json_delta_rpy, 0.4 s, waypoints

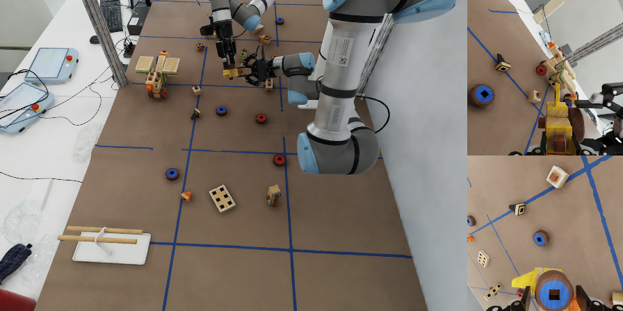R 448 57 178, -18 58 -80, -40 -78 -48, 65. L 402 87 165, 86 -31 -41, 17 -57 80, 31. Camera 385 1124 1007, 2 -57 -82, -100 -4 0

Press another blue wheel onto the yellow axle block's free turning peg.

{"right": {"position": {"x": -15.1, "y": -92.4, "z": 30.7}, "rotation": {"roll": -1.9, "pitch": -3.4, "yaw": 8.0}}, "left": {"position": {"x": -1.2, "y": -5.7, "z": 1.2}, "rotation": {"roll": 2.3, "pitch": -2.3, "yaw": -1.8}, "grip": 0.00}}
